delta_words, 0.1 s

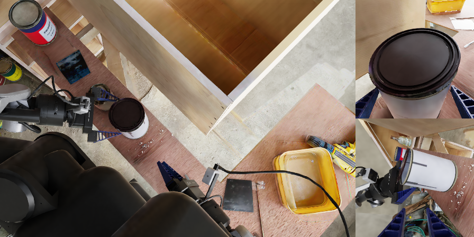R -42 839 49, -58 21 79, 38 92 3, 30. L -179 881 194, 94 34 -2, -2 0 -100, 99. Camera 985, 0 98 21, 100 0 0

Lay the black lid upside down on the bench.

R left 35 up 15 away 40 tipnear 6 cw 5 tipleft 13 close 5 L close 11
